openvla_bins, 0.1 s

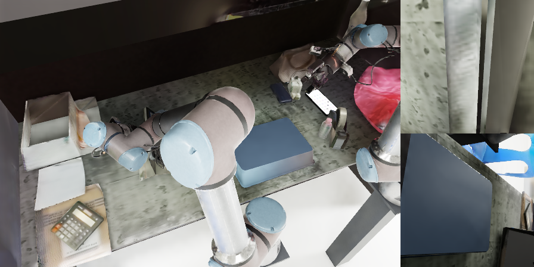R 418 -185 1261, -72 68 11, -45 -35 -82, 88. L -197 7 1209, 38 1 93, -81 48 32, 38. Camera 1045, 0 -66 -75

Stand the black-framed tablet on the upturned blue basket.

128 128 128 128 128 128 254 128 127 127 128 128 128 1
